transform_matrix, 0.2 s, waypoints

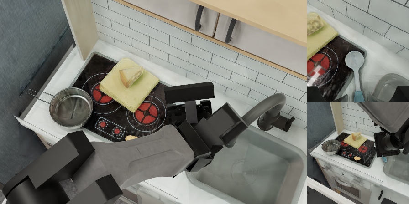R 395 -144 21, 59 31 -74, 54 -84 7, 39. Camera 92 -207 856, 37 19 -91, 45 -89 0
matrix: 0.603 0.536 0.591 0.395 0.440 -0.841 0.313 -0.144 0.665 0.071 -0.743 0.021; gripper: 0.039

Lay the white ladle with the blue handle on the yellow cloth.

matrix: 0.626 0.530 0.572 0.391 0.433 -0.846 0.310 -0.144 0.648 0.053 -0.760 0.011; gripper: 0.040
